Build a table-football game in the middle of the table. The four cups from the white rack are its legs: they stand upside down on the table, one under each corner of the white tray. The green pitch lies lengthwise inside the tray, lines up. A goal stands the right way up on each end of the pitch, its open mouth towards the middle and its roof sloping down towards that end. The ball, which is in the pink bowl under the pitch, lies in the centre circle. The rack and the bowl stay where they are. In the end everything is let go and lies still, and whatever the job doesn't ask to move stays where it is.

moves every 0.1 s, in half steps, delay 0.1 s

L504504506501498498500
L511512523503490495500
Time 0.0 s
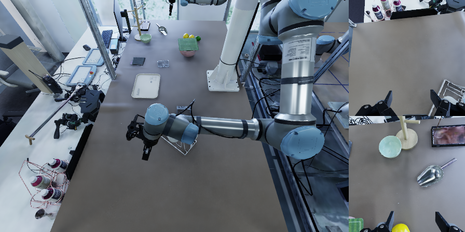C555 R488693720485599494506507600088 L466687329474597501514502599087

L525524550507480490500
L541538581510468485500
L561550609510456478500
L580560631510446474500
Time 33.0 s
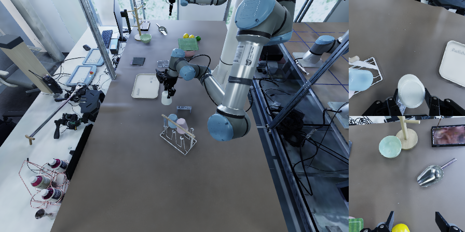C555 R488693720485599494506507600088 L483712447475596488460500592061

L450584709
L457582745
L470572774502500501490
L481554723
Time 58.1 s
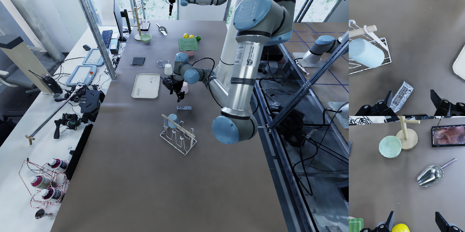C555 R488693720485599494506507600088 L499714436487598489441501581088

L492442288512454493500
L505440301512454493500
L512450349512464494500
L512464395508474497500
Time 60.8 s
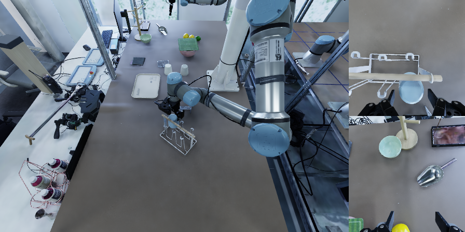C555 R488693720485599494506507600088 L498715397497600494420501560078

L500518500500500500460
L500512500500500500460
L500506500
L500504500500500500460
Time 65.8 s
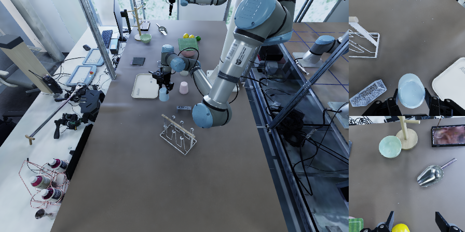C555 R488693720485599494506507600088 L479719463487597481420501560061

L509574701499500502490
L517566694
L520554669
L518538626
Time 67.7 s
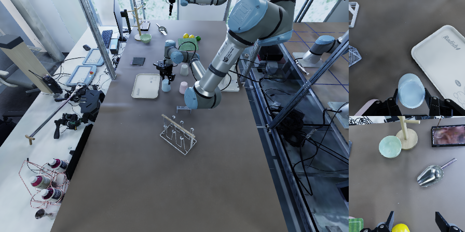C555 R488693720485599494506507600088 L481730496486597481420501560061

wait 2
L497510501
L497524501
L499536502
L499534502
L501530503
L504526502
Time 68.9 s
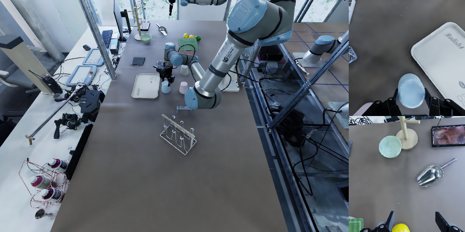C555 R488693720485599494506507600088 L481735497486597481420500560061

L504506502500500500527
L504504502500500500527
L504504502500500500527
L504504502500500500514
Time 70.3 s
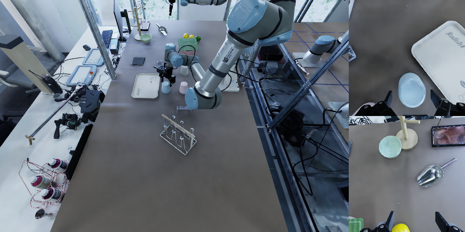C555 R488693720485599494506507600088 L481736497486597481420500560088

L508424515
L499410511
L489404504
L471410491
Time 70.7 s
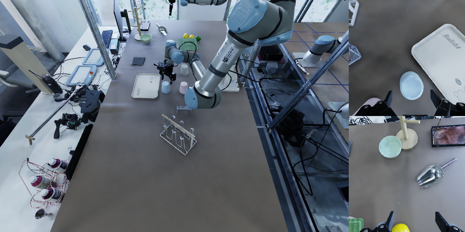C555 R488693720485599494506507600088 L482728498486597481420500560088

L458418480
L462438482
L471458486
L483474494
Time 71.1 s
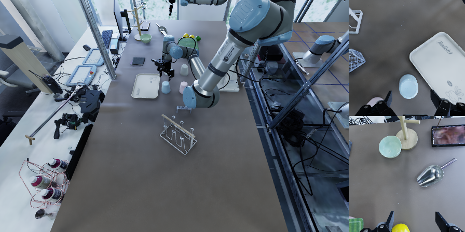C555 R488693720485599494506507600088 L478720496486597481420500560088

L490484498
L495490502
L496494503
L499496502
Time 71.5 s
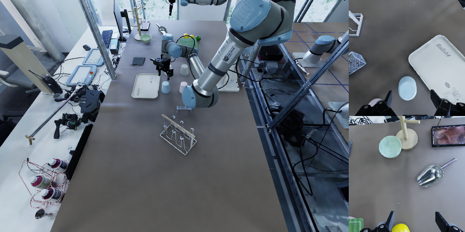C555 R488693720485599494506507600088 L477718495486597481420500560088

hold
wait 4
L496506500500502500500
L485514499502508496500
L467528500505518494500
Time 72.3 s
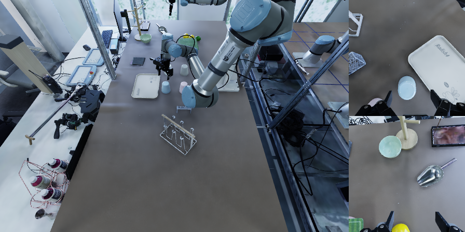C555 R488693720485599494506507600088 L477717496486597481420500560088

L444542498508530488500
L420556491512542484500
L399566483517554482500
L383572471520566481500
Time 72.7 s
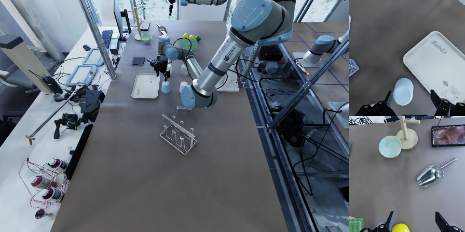C555 R488693720485599494506507600088 L470723495489598487429501570088

L371572459524574482500
L365570443527580484500
L366564428530584488500
L372556415530584492500
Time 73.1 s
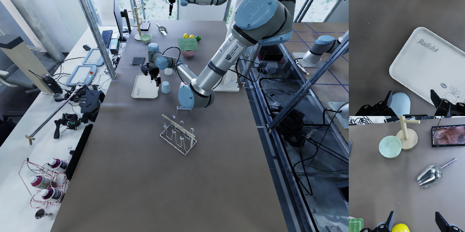C555 R488693720485599494506507600088 L455731491494600500454497589088

L383546407530582497500
L397536405528576498500
L413526408526568501500
L432518419522556501500
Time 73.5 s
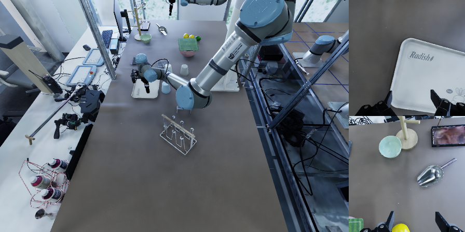C555 R488693720485599494506507600088 L443736482498599512482488598088

L451512435516542503500
L469508454510526502500
L482504472506516501500
L491502482502508501500
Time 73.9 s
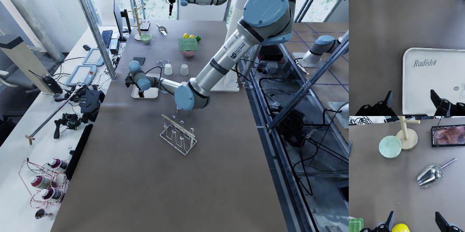C555 R488693720485599494506507600088 L436738474500598520502480598088

L494502488
L497502492
L498502495
L498502495
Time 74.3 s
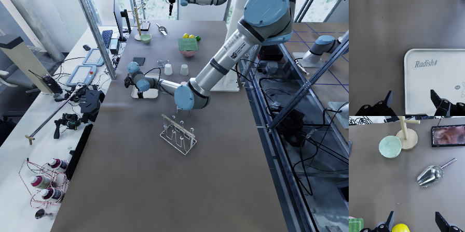C555 R488693720485599494506507600088 L435738474501598520503480598088

L500500496
hold
hold
hold
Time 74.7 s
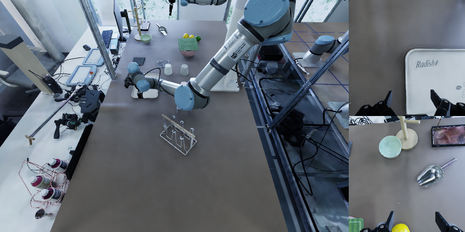C555 R488693720485599494506507600088 L435738473501598520503480598088

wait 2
R488502479499498497500
R454508421498496495500
R412518330495492487500
R378530219492486479500
R396528247493488481500
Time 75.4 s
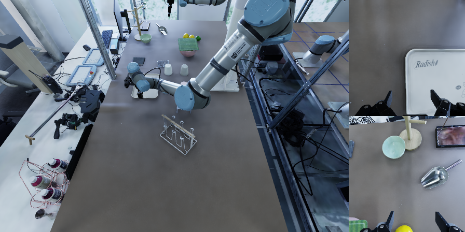C555 R483694712487599493505508600088 L435738473500598520503480598088

R425522303496492485500
R433528238493490481500
R454522297496492485500
R457532192492488479500
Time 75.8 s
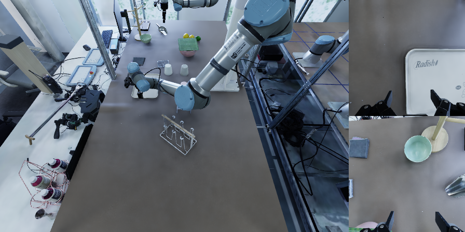C555 R471697679496599490501511599088 L435738473500598520503480598088

R471526252495490482500
R490530170493488477500
R502522244495490482500
R524522193493488477500
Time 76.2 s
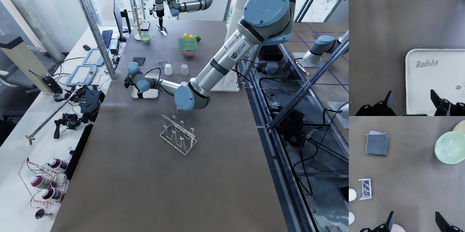C555 R467700645505599487497513599088 L435738473500598520503480598088

R525516269495492482500
R541514254495492482500
R541508292496494485500
R533506345496494489500
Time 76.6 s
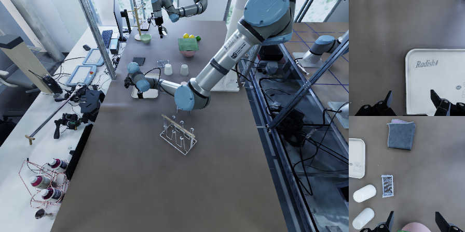C555 R470702619512598486495515599088 L435738473500598520503480598088

R524502398499496493500
R516502443
R509502471
R504502486
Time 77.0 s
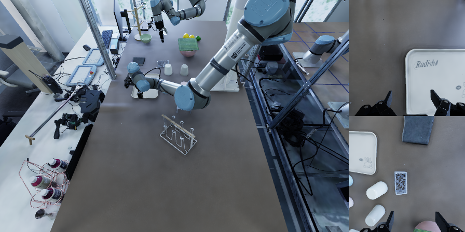C555 R473703604516598485493516598088 L435738473500598520503480598088

R501500494
hold
hold
hold
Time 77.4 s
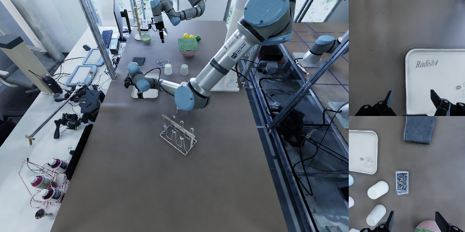C555 R474703603516598485493516598088 L435738473500598520503480598088

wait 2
R495504497
R477518483
R453536460500502504500
R426560432499504506500
R400580402500506509500
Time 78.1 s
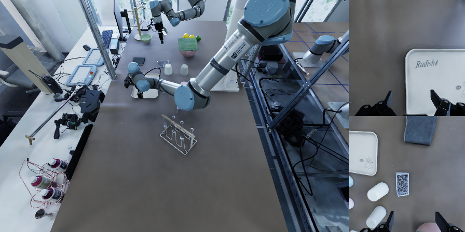C555 R470705600515598485494516599088 L435738473500598520503480598088

R383598374499508511500
R374610350498508513500
R374618332498510513500
R380618319496510514500
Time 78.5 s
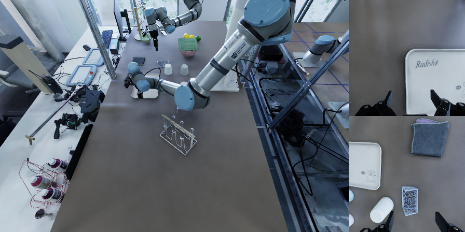C555 R456718585511598485496516599088 L435738473500598520503480598088

R392614312496512514500
R409604313494512513500
R426592324492512512500
R445576341492510512500
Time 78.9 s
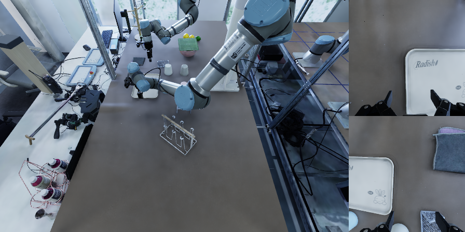C555 R443731563504598483500517598088 L435738473500598520503480598088

R461560367493510510500
R475542399495508506500
R485526433496504505500
R492514461
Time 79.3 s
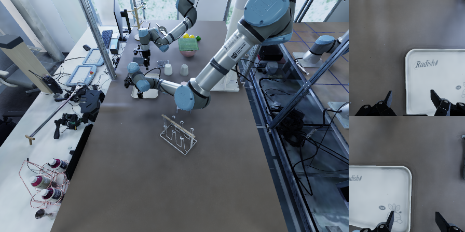C555 R438738548500598480503520598088 L435738473500598520503480598088

R497506479
R499502488
R501500494
hold
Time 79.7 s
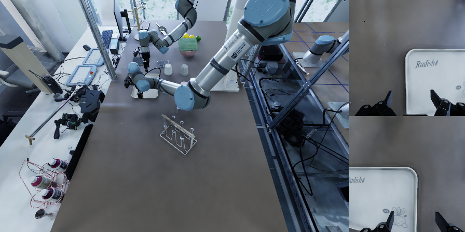C555 R438739546499598479503521598088 L435738473500598520503480598088

hold
hold
hold
hold
R502508501500500500460 L500508500500500500460
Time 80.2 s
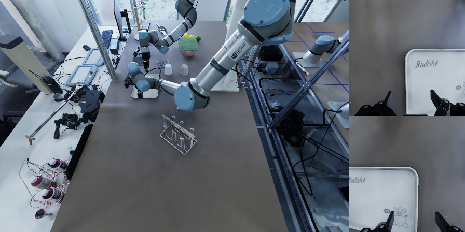C555 R438739546499598479503521598088 L435738473500598520503480598088

R502518501500500500460 L500518500500500500460
R504526502500502500460 L500526500500500500460
R503532504 L500530500
R502534501500502500460 L500532500500498500460
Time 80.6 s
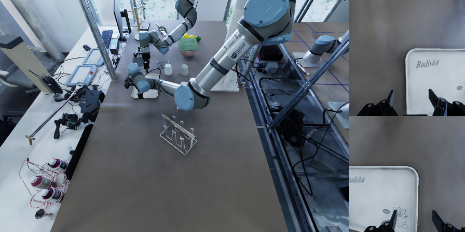C555 R438741546499598479503521598063 L435740473501598520503480598067

R503534499500500500464 L502534501500498500460
R500536500500500500478 L500534500500500500474
R500536500500500500479 L500536500500500500479
R500532500500500500479 L500532500500500500476
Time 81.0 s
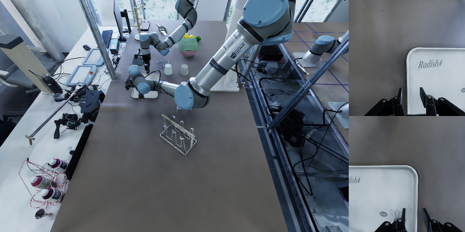C555 R438745546499598479503521598031 L435744473500598520503480598035

R500528500500500500490 L500528500500500500485
R500522500500500500487 L500522500500500500487
R500518500500500500487 L500518500500500500486
R500512500500500500478 L500512500500500500476
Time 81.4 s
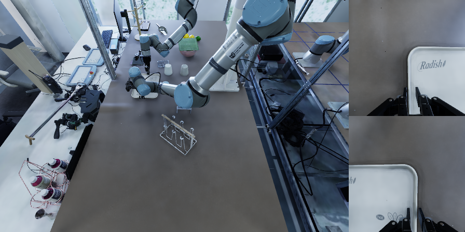C555 R438748546499598479503521598020 L435747473501598520503480598020

R500508500500500500480 L500508500500500500480
R500504500501500498485 L500504500500500500483
R500502500501500498487 L500502500500500500487
R500496500500500500492 L501500503502500501492
